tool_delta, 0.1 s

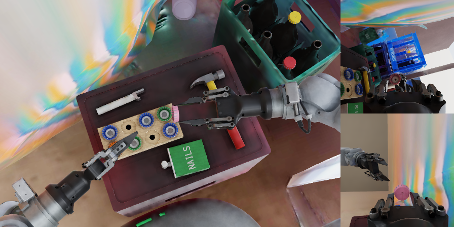R 22 875 247, -99 3 -11, -11 -10 99, 34. L -81 846 188, 72 11 69, 26 -96 -12, 51. Camera 1389, 0 96 27, 100 0 0

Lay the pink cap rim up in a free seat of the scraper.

R520489543501512496466 L499501500500500500499
